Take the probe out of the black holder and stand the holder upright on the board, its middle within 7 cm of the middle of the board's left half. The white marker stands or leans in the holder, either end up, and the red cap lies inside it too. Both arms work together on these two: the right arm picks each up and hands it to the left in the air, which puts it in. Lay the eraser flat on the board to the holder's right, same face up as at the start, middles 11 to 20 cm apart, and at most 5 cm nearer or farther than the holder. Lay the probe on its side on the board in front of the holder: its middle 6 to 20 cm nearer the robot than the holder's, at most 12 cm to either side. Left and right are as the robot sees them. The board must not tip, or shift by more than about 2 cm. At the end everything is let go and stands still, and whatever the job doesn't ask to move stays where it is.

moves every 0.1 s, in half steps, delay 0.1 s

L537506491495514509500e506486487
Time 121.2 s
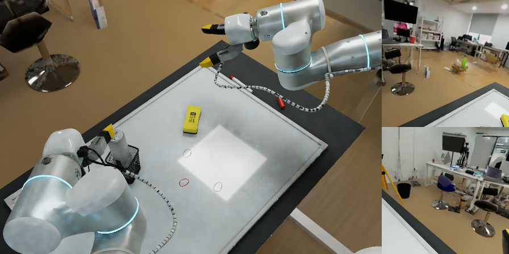C553 R503694482407535510504485599134e665642440 L427690394494533594599487511134e470634231

L609520470487542522500e521458461
L624536452485546522500e525450452
L561530459489520510500e518472469
L515512480
L501502496
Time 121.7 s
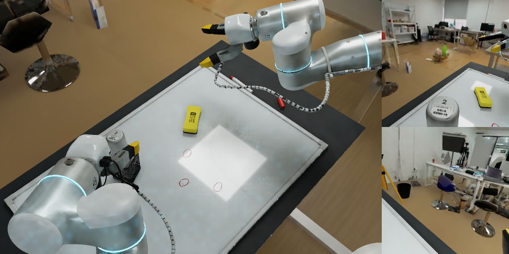C553 R503694482407535510504485599134e665642440 L445694389511541591599500488134e473628226

hold
hold
L500508502500500500460
L501516504500500500460
L501524508500500500470
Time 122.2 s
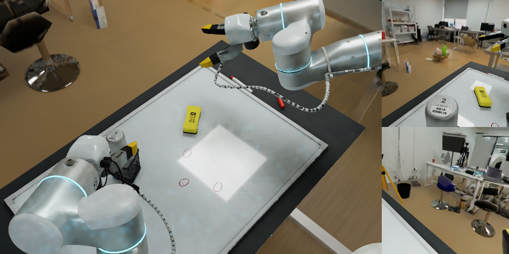C553 R503694482407535510504485599134e665642440 L445694388511541590599500488110e473628226

L501528510500500500490
L502528512
L499528510
L499528510
L499528510
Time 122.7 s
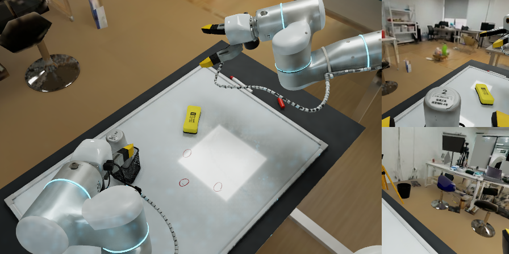C553 R503694482407535510504485599134e665642440 L446701390511541591599500488091e472633228

L502528512
L502528512
L502528512
L499528510
L499526510
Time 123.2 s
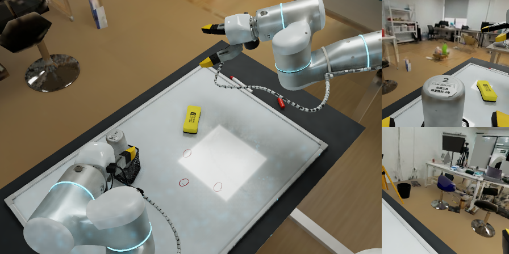C553 R503694482407535510504485599134e665642440 L446707392511541591599499488091e471638230

L499528510
L500528512
L502528512
L501526510
L501524510
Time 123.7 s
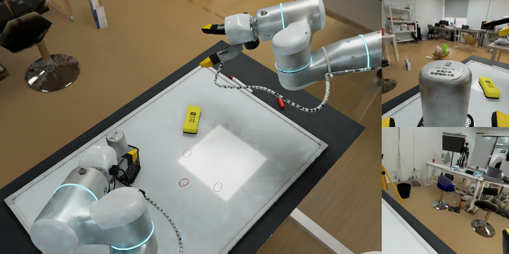C553 R503694482407535510504485599134e665642440 L446713394511541591599499488091e470643233

L499518506
L499512506
L499506504500500502460
L498502502500500502460
L500500502500500500460
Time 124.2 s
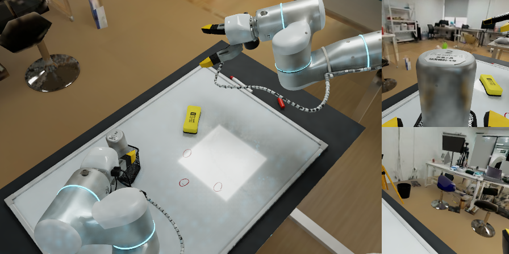C553 R503694482407535510504485599134e665642440 L446716395511541591599500488057e470646234

L500500502500500500460
L498500502500500500460
L498500502500500500460
L498500500500500500460
L500492500
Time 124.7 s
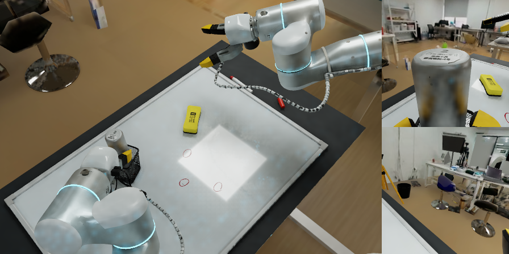C553 R503694482407535510504485599134e665642440 L446716396511541591599500488053e470646234

L500482500
L500472500
L501464504
L500462502
L502462502
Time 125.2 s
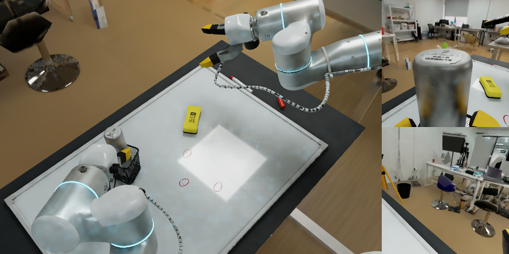C553 R503694482407535510504485599134e665642440 L446713395511542590599500488052e470642234

L502464502
L502464502
L502464502
L502464502
L502464502
